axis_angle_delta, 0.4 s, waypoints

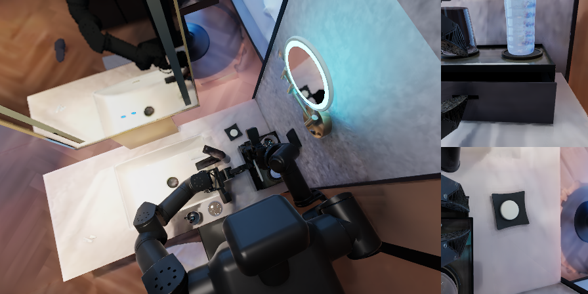R 390 -178 91, 49 -1 -87, -1 -100 0, 26. L 277 -147 78, 0 -92 -39, 0 39 -92, 57. Camera 179 51 1207, 22 -8 -97, -36 -93 0

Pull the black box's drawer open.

right position: -0.8 0.1 -0.8; rotation: -0.02 0.95 0.32 1.5; gripper: 2.6
left position: -0.1 3.3 0.2; rotation: -0.90 0.04 -0.43 0.8; gripper: 5.6
